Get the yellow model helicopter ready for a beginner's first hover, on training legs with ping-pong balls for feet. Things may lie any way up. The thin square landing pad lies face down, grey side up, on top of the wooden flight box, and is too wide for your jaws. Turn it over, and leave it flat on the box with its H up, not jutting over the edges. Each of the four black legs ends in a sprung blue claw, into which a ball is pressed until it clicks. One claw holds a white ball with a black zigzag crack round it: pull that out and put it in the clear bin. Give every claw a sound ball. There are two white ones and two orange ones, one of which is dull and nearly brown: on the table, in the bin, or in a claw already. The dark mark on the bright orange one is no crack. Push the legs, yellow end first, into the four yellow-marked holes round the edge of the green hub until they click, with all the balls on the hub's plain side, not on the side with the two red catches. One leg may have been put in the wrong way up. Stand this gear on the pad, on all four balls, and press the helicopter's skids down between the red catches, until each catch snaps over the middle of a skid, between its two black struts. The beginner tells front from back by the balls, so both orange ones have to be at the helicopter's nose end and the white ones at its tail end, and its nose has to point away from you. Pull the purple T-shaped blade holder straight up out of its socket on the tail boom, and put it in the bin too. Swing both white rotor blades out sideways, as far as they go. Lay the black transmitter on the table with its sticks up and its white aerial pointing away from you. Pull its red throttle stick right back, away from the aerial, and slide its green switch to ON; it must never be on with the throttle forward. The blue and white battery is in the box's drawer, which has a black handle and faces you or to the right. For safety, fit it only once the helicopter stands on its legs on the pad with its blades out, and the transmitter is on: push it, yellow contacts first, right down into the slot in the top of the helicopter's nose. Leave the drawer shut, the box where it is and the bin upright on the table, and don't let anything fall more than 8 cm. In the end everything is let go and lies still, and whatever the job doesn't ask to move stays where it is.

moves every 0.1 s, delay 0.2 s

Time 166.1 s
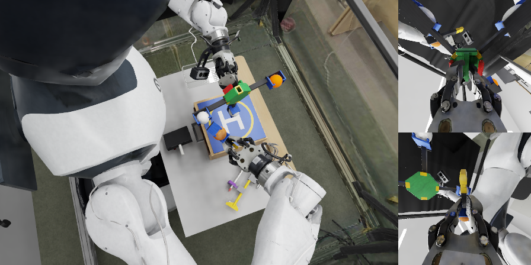C574 R521661295439539569435525429009e516608193 L529661331530519407567566535010e444626427

R502483512503503505491e505485508
R503483512503503505491
R504475518506505508491
R504472521507505508491
R504472522507505508491e506488511
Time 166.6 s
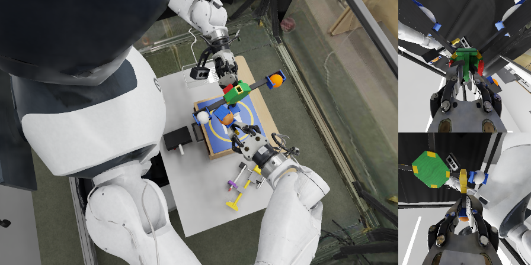C574 R523649304441523577426522437009e519604196 L529661331530519407567566535010e444625427

R503473523507505509491e507487513
R502477520506505508491
R502478521506505509491
R503476523507506511491
R501481519506504509491
